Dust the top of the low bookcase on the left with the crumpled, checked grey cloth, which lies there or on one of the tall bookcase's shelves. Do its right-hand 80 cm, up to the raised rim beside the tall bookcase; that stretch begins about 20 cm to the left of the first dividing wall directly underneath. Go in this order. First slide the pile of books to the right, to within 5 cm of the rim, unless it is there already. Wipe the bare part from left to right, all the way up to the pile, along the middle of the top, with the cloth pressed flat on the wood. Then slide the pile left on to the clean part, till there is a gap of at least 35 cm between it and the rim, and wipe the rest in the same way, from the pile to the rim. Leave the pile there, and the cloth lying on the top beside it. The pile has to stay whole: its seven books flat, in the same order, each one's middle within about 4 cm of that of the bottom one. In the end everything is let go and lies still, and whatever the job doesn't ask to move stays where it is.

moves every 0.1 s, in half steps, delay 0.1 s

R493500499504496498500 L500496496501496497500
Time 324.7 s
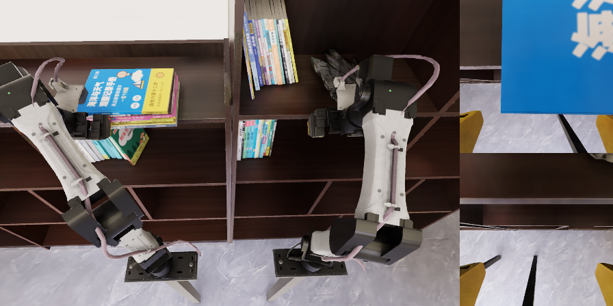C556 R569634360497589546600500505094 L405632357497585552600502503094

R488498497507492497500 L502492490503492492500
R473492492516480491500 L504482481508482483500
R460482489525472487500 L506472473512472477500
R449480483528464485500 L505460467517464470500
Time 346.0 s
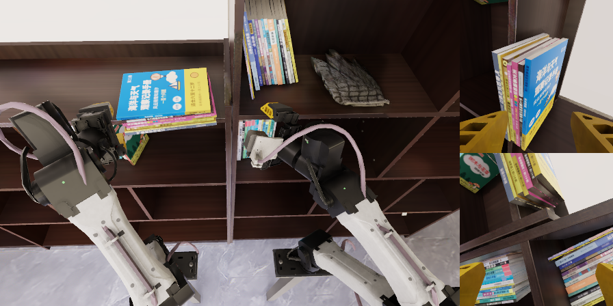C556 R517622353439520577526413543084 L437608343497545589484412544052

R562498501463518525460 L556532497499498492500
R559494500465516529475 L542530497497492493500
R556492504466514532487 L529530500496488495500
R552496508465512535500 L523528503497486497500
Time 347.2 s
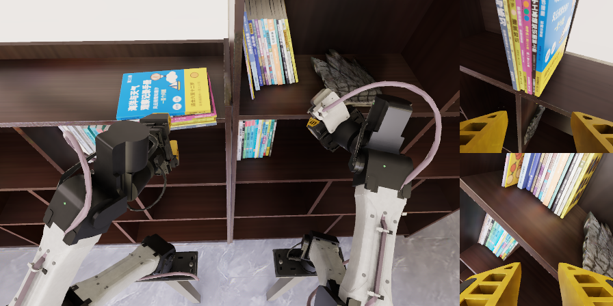C556 R554616358468539586571450549031 L466612341517537591489409539052

R519502509481502526500 L545526522505492507500
R527498512481506526500 L565534524506498508500
R530500519479506527500 L567540527505498511500
R534502522479506527500 L568538529505498511500
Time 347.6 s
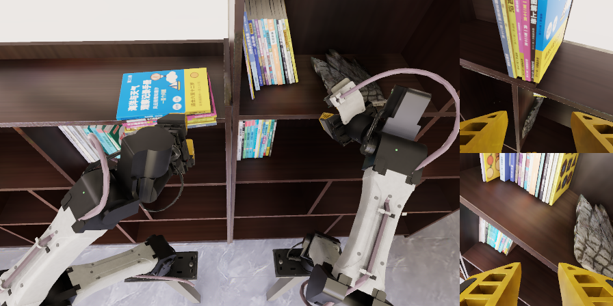C556 R562615360473544585580461546031 L476612342520532593488407535052

R538500527480506529500 L571538527505502511500
R517502519488500523500 L546536521503500512500
R518504531490500522500 L548540520502502514500
R526506543486504524500 L557536525506504513500
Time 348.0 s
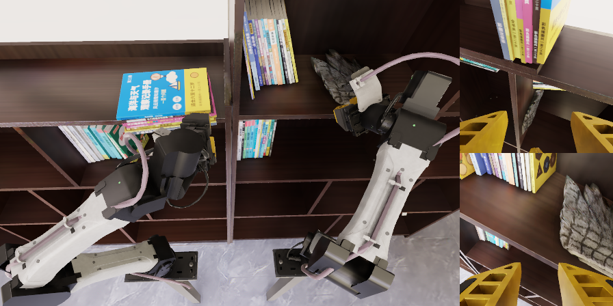C556 R571614364476551583587473542031 L487615346524528593488406531052

R540504556484508527500 L577544530507508516500
R525512541485504524500 L554548522503506521500
R521516548487504521500 L553550520503508521500
R521512556488504518500 L559542524505510517500
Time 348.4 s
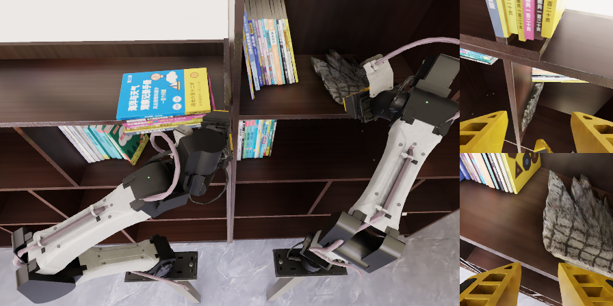C556 R578614371477554581591482537031 L498617350527524593490404528052

R530514572488504518500 L573542527507514516500
R519522557488502516500 L557546516504512518500
R516524561489502516500 L562554516503514521500
R513518569491502515500 L570552519504514518500
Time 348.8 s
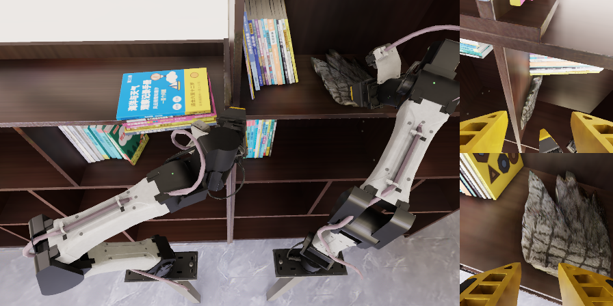C556 R585614380479556580594488533031 L507619354530519593491403523052

R517518582491500515500 L580546523507516516500
R509526564491500515500 L562552516503514521500
R509528560491500515500 L557554514503514521500
R505520555492498512500 L554542513503514516500
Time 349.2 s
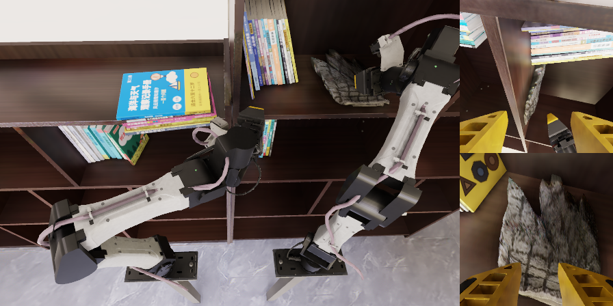C556 R590615390481558579595492529031 L518622358535516592494402519052

R504518557492498512500 L555544515503512516500
R499528551490496513500 L550546513503512516500
R495528544490496513500 L540536511502510514500
R491526535492496512500 L529534507502508514500
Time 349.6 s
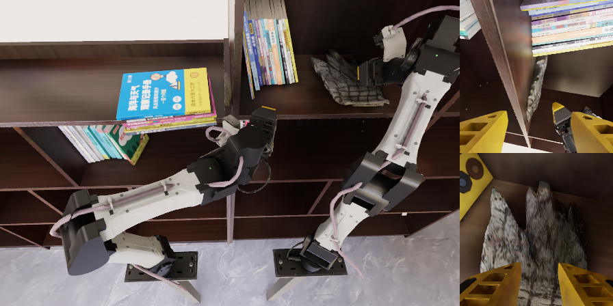C556 R594615398482558579596494527031 L525624361539514591496401516052

R490524531492494512500 L527530506501506513500
R486524528492494512500 L525526507500506511500
R489526529493494510500 L525528507500506511500
R486528528491494510500 L525522507502506510500
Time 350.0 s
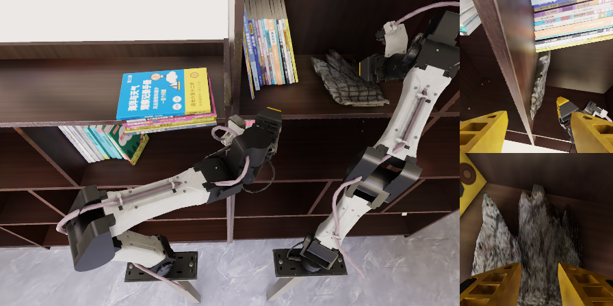C556 R596614401482558579597495525031 L528626362541514590498401516052

R486528528491494510500 L522520506502506510500
R486528528493494510500 L520520506502504510500
R484530523493494510500 L517516503501504508500
R481528517493492510500 L512514503501504508500
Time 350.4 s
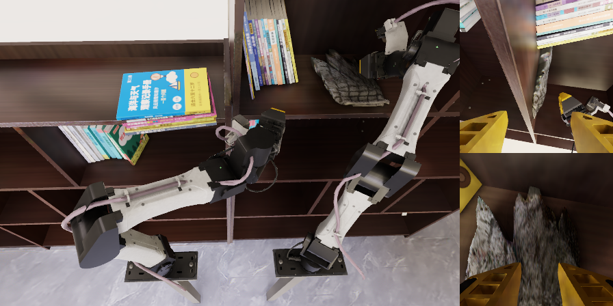C556 R597615403483559579597496524030 L530628362542513590499401515052

R480526515493492510500 L510512502501502506500
R480526515493492510500 L510512502501502506500
R480528513493492510500 L508512503501502506500
R480530513493492510500 L508512503501502506500
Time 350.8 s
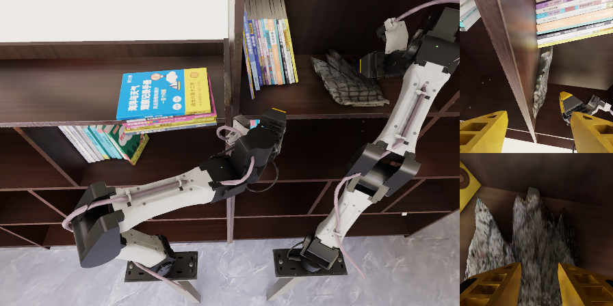C556 R597614404483559579597496524030 L531628362543513589500401515052

R483526510493492510500 L507510501501502506500
R488522508495494509500 L504506500
R491516504496496506500
R492506501
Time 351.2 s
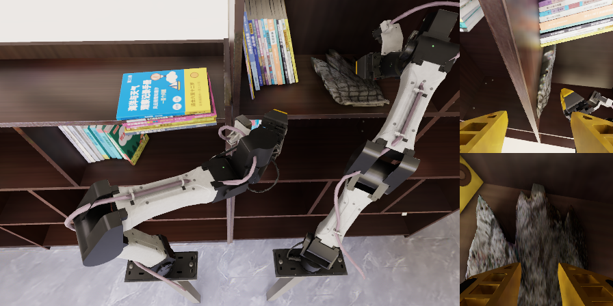C556 R595617405479560577596499526030 L532629363543514589502401514052

R496504500
hold
hold
hold
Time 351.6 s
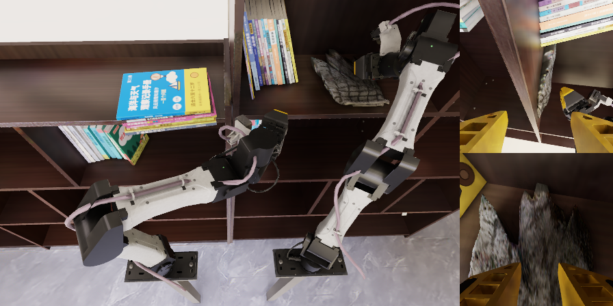C556 R594618406478560577596501528030 L532629363543514589503401514052

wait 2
R502504504
R501510508
R501522517
R499530522
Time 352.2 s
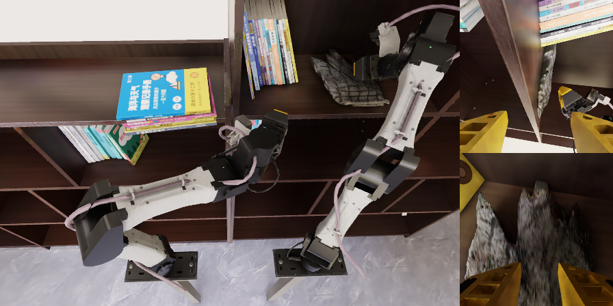C556 R595620407477561576596501528030 L532629363543514589503401514052

R495532513
R495526502
R494512492
R494506487
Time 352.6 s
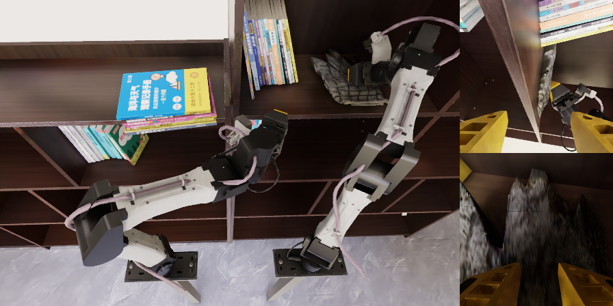C556 R595628411476560576596503528030 L532629363543514589503401514052

R497506488
R498506490
R496506491497504499500
R492506488497508499500
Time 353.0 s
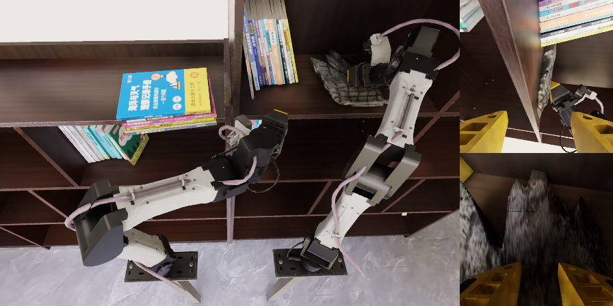C556 R594628410477559577596501528030 L532629363543514589503401514052

R487506480495518498500
R480506474492526497500
R476506467490538498500
R477506464488546499500
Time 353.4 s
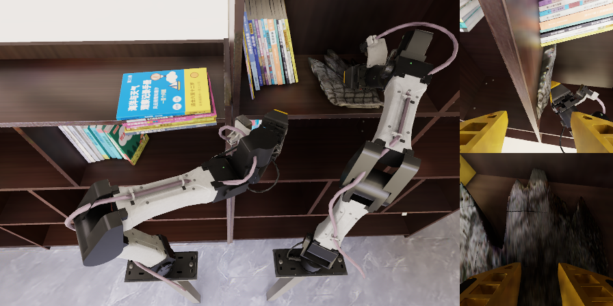C556 R591628408481558579598501522030 L532629363543514589503401514052

R483506462488554499500
R487506460488558499500
R491508460490560498500
R495506459490560498500
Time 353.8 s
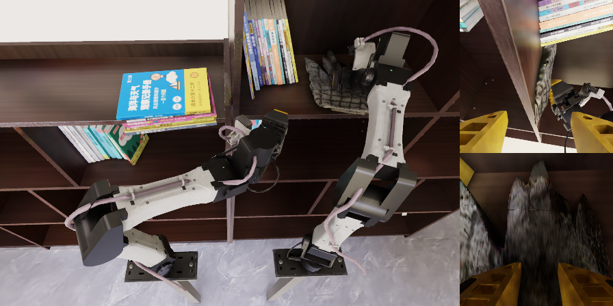C556 R583628402497562579600502502030 L532629363543514589503401514052

R500506461490556498500
R503506463491554495500
R510506467493544494500
R514506472494536496500
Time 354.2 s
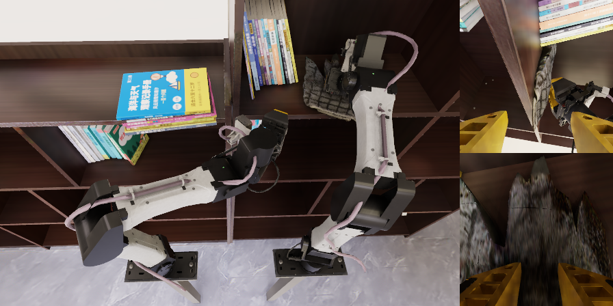C556 R579628398513564575598502481030 L532629363543514589503401514052

R518504477496526495500
R518504481496518495500
R517490484495514493500
R517474484495510493500
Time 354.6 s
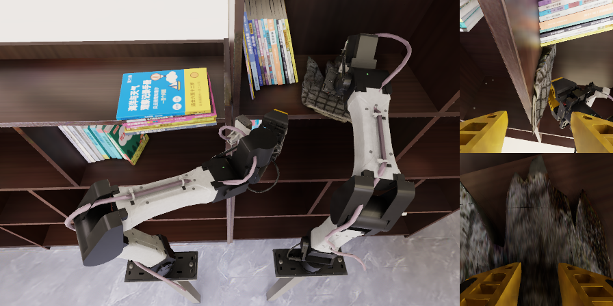C556 R578628397520565574596503472030 L532629363543514589503401514052

R517452488499504492500
R516438502503496492500
R514442507510482493500
R514452507513468494500
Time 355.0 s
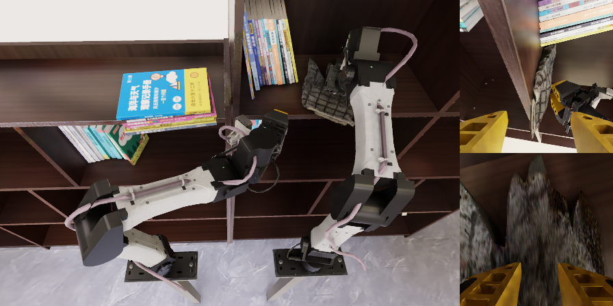C556 R579625395519569570596501473030 L532629363543514589503401514052

R511466506513458494500
R503466507515450495500
R497470508515446495500
R494474507515444495500
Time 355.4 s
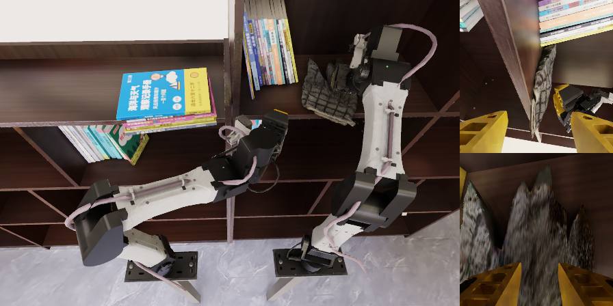C556 R582624396506566575599503490030 L532629363543514589503401514052

R493476510515442495500
R493474510515442495500
R492470508517442495500
R492464506519442494500
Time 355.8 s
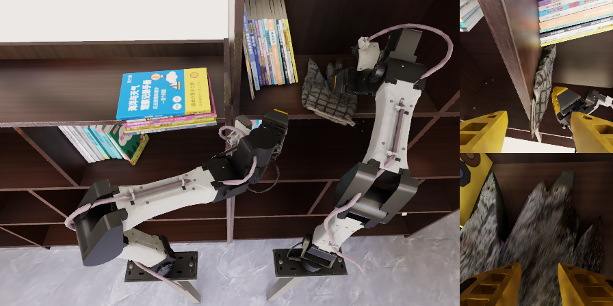C556 R582625397484565575599507515030 L532629363543514589503401514052

R492464506522442495500
R494464507524442494500
R496466506524444494500
R497466508525446493500
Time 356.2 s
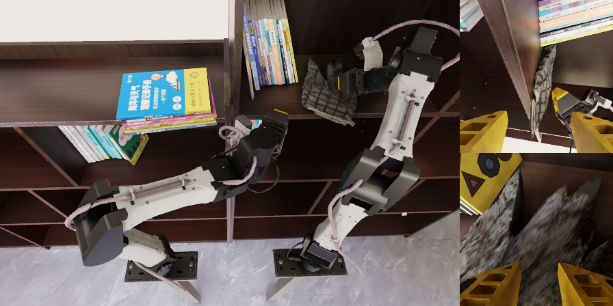C556 R582625397463562569591510540030 L532629363543514589503401514052

R499466507525456493500
R499466507526464490500
R500468504523478492500
R502470504520486491500
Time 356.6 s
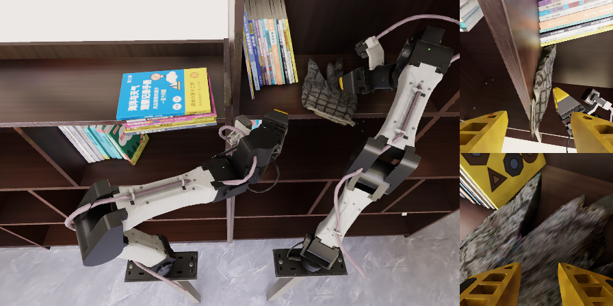C556 R581624398449558563581508558030 L532629363543514589503401514052

R503476501515492494500
R506480499511496495500
R506484499509498496500
R508486499507498497500
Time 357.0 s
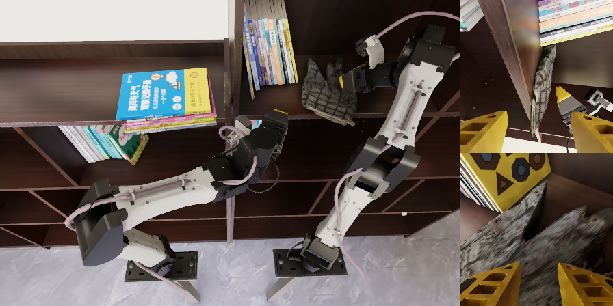C556 R581622399447556563579505561030 L532629363543514589503401514052

R506486499505498498500
R503490501
hold
hold
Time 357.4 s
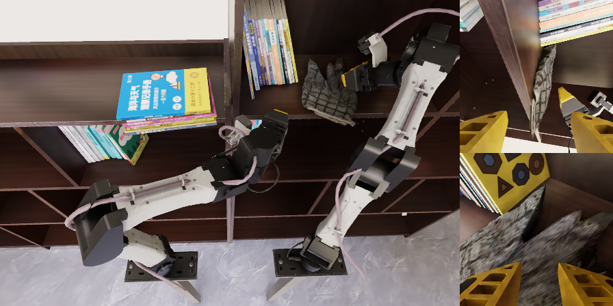C556 R582620399447555565578502562030 L532629363543514589503401514052

hold
R500508500 L512502503
R497512499 L527502508
R494524496 L554506513
R491526489 L569506518
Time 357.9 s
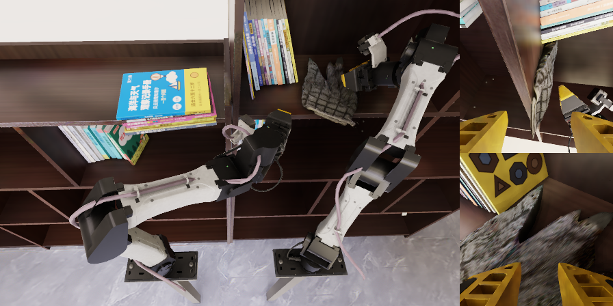C556 R582622400447555565578502562030 L535630363544515589503401515052

R486512482 L560504517
R482504479 L558504518
R483508481 L563498523501494497500
R483506481 L548498518501494497500
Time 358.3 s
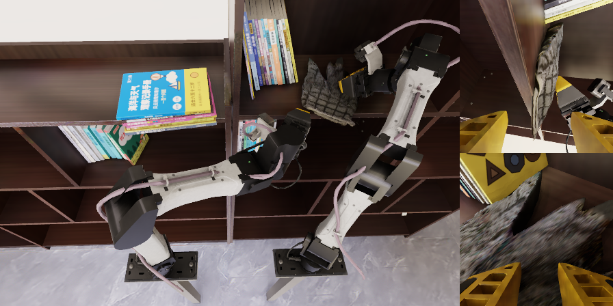C556 R582627400447555564578502562030 L548631366546515588504401515052

R484506483 L543502518
R485506485 L541500519
R485506487 L545500522
R487504486 L545508522
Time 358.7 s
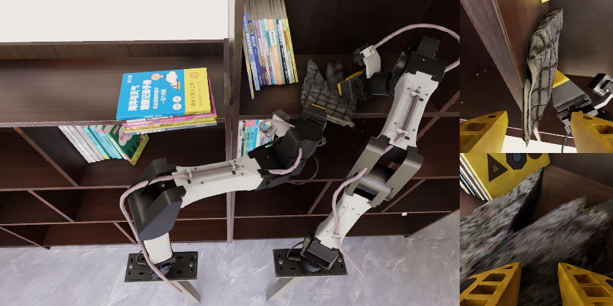C556 R582628399447554565578501563030 L558631369545514588502401515052

R490502487 L538508522
R490502487 L531506521
R490502487 L525504517
R490502487 L512504512
